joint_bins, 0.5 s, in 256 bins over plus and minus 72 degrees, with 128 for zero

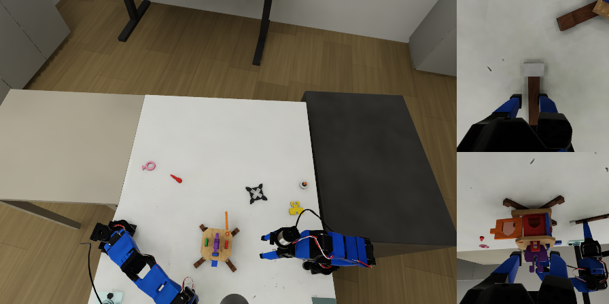R joints 14 -67 48 62 91, 0 -127 144, 3 74 -67, -100 6 3, 36. L joints 26 53 -54 89 57, -148 64 24, -2 -3 -100, 36 -93 2, 23. Camera -90 -19 824, 47 2 -88, 8 -100 2

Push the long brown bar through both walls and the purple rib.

128 128 128 128 128 82 128 130 136 118 128 51
